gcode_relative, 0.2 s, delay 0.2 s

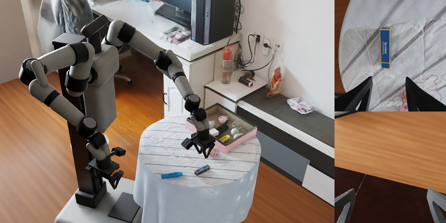R 247 -453 179, -1 0 -100, 98 -22 -1, 89. L 534 -65 94, 10 -8 -99, -81 57 -13, 43. Camera 846 -1387 1249, -29 77 -56, 94 35 0

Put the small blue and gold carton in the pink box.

T2 G91 G1 X-0.8 Y-4.2 Z-1.8 A0.0 B0.0 C0.0 S43.3
